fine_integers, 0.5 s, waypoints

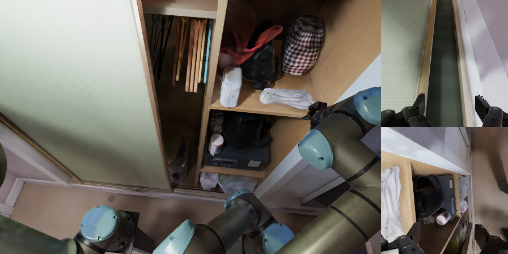R 317 -340 923, 34 0 -94, -94 9 -34, 79. L 343 974 923, 76 7 -64, -8 100 0, 72. Camera -97 2 1578, 51 3 -86, 10 -99 2
31667,-34049,92270,-19348,21100,-3455,7859,34254,97373,92339,-936,22683,480,7233

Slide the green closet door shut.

31610,-34032,92303,-19350,21110,-3456,7875,37533,97013,92177,-914,22685,468,3
